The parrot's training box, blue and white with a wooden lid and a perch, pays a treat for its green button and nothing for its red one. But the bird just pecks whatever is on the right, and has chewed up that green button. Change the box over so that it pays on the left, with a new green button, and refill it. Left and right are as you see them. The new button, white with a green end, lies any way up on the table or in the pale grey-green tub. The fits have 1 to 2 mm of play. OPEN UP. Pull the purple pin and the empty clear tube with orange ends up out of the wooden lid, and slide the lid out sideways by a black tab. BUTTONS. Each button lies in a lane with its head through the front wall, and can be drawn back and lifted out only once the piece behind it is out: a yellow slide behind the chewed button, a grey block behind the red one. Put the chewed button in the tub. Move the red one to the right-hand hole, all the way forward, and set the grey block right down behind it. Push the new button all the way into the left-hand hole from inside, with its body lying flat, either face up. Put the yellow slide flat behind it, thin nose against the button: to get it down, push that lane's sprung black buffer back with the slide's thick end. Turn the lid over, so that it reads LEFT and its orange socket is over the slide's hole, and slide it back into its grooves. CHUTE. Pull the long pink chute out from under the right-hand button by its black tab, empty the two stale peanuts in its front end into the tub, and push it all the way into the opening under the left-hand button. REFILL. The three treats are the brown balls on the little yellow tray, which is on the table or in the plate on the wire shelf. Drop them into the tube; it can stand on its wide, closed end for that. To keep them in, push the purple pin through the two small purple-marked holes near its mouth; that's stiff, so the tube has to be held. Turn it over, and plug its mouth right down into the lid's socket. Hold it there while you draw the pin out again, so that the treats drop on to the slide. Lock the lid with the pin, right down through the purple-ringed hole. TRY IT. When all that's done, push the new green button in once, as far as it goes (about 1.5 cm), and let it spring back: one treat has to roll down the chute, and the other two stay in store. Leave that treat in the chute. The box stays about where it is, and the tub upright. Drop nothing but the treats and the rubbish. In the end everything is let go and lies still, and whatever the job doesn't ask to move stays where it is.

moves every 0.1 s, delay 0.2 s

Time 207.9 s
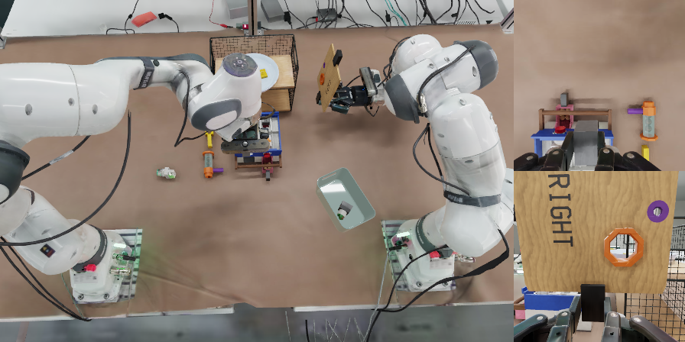C566 R554730424400500493493500600026e598636365 L491708363500600498400500493024e394598308

L519491545
L521491552503501502490
L516489545504501502490
L516492548505500502490
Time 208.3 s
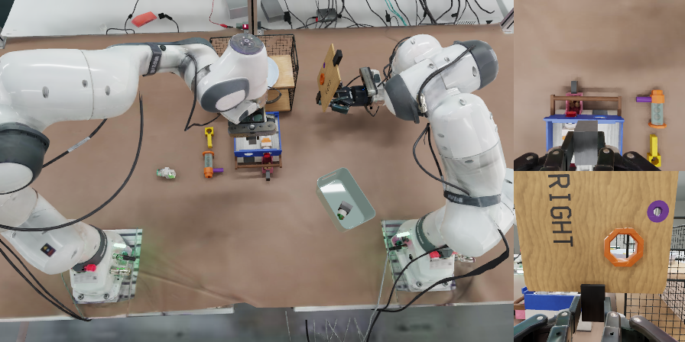C566 R554730424400500493493500600026e598636365 L496706372502600495400501493024e398602314

L517495550505500502490
L518496554506500502490
L514495545505500502490
L513504543505500502490
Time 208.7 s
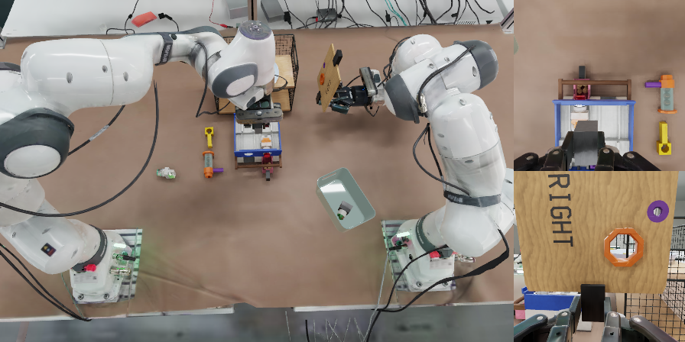C566 R554730424400500493493500600026e598636365 L501708383502600495400502494024e403606322

L512512541505500503490
L511518541506501503490
L510526537506501503490
L509529531506500502490
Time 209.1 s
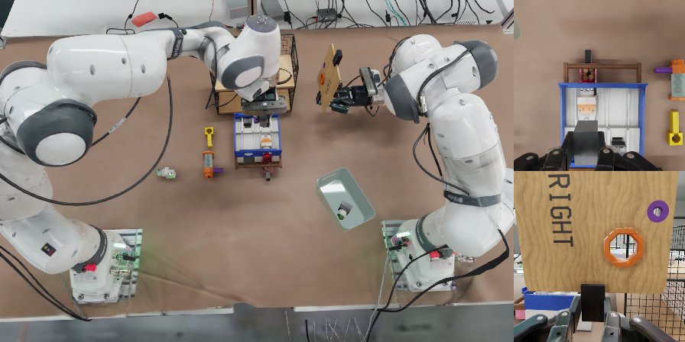C566 R554730424400500493493500600026e598636365 L504713391502600494400502494024e408613329

L508527526507500501490
L507518523507500501490
L505511520508501501490e505509507
L504505519508501501490
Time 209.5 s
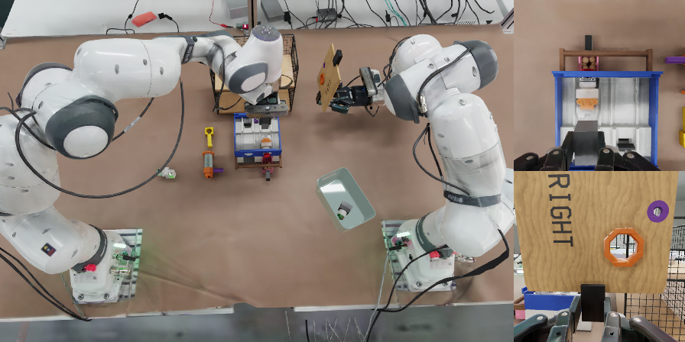C566 R554730424400500493493500600026e598636365 L506726396501600492400500494024e412619335

L504501517508500501490
L504499515507499500490
L504498515507499500490
L504497515507499500490
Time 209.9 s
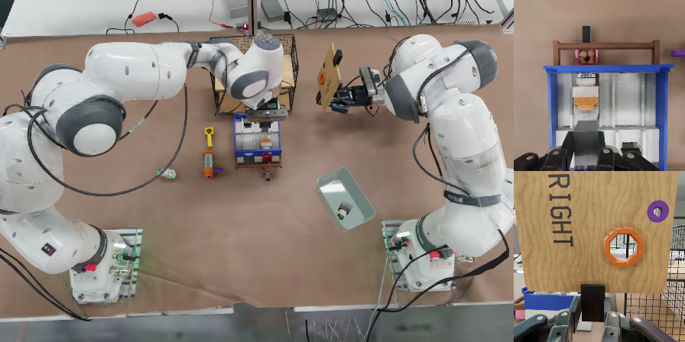C566 R554730424400500493493500600026e598636365 L506733397500600493400500495024e414622338

L503497514507499501490
L503497514507499501490
L503497514507499501490
L504494514507499500490
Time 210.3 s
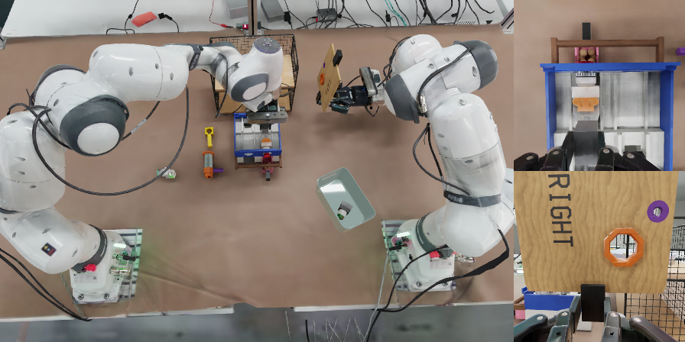C566 R554730424400500493493500600026e598636365 L506736398500600493400500496024e415624339

L504491514507499500490
L503488514507499500490
L503487514507499501490
L503487514507499501490
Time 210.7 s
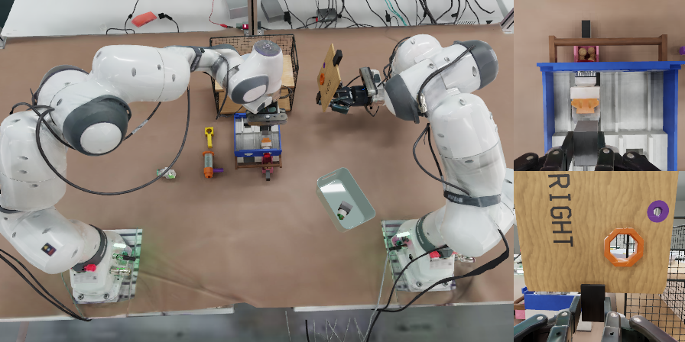C566 R554730424400500493493500600026e598636365 L506738398500600493400500496024e415624339

L503487514507499501490
L503488511506498500490
L502491507504498500490
L500494503503499500490
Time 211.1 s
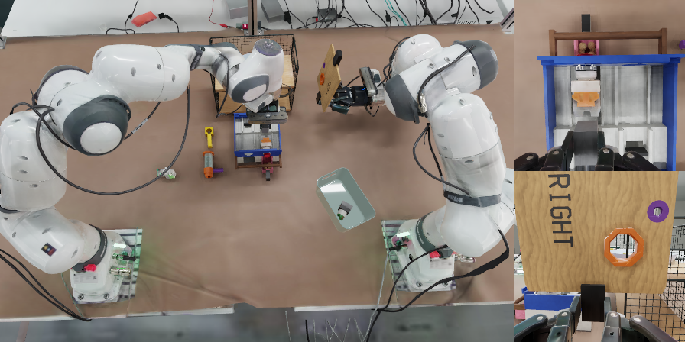C566 R554730424400500493493500600026e598636365 L506737400500600496400500496024e415625339

L498496500
L497498499
L497498498
L497498498
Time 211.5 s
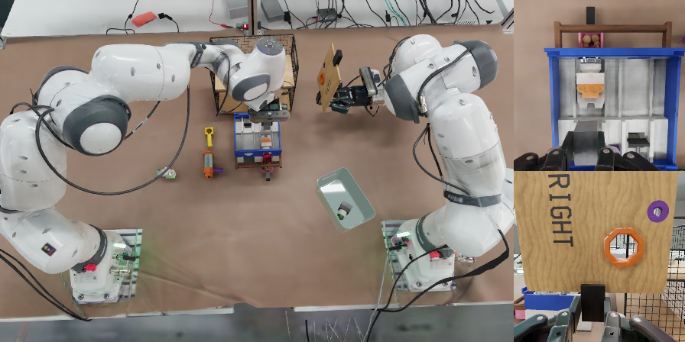C566 R554730424400500493493500600026e598636365 L507735402500600499400500495024e415624339

L497498498
L496499497
L496500497
L496501497
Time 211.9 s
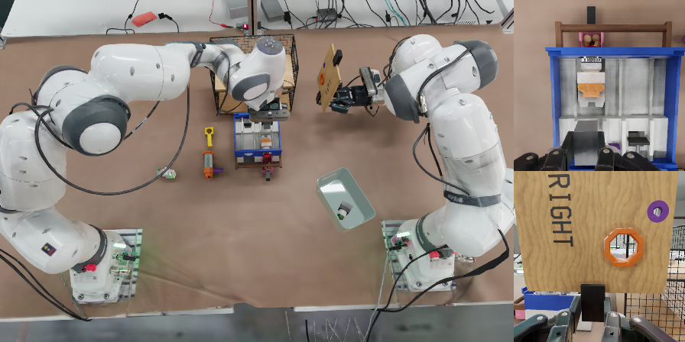C566 R554730424400500493493500600026e598636365 L508735402500600499400500495024e415624339

L498501498
hold
hold
hold
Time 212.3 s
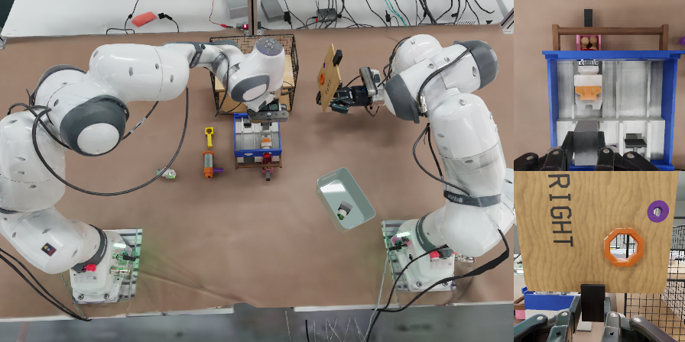C566 R554730424400500493493500600026e598636365 L507735401500600499400500495024e415623339

hold
L500503501
L501505501
L501508501
L501510501
L502509501
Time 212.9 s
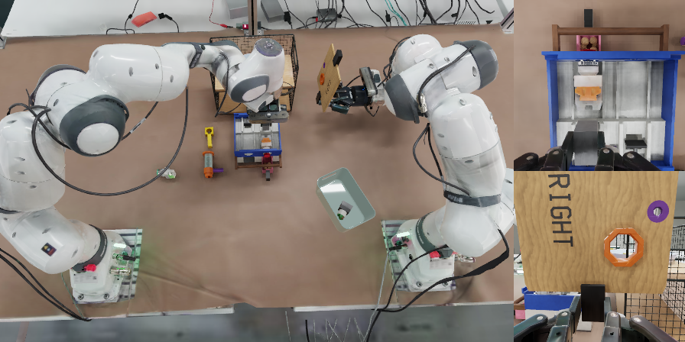C566 R554730424400500493493500600026e598636365 L507735401500600499400500495024e415623339

L502507502
L503512502
L503517503
L503522503
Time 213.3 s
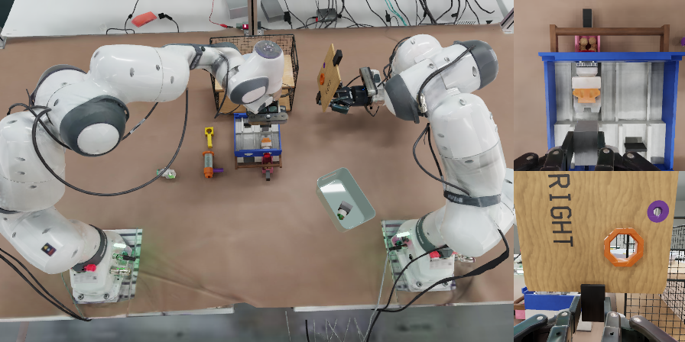C566 R554730424400500493493500600026e598636365 L506736400500600499400500495024e415623339

L504526503
L505523503
L506518504
L506512504
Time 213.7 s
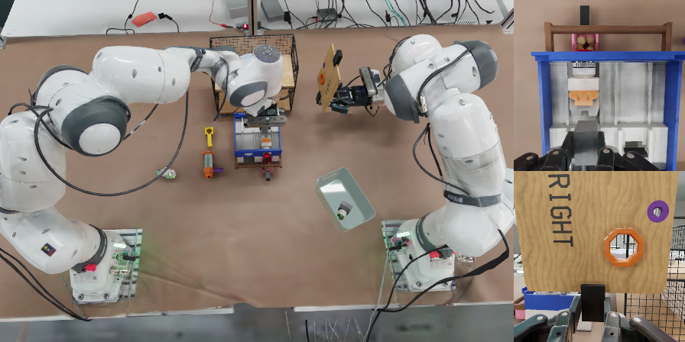C566 R554730424400500493493500600026e598636365 L506740400500600499400500495024e415624339

L506509504
L506509504
L506509504
L506509500
L506509496
L506509492
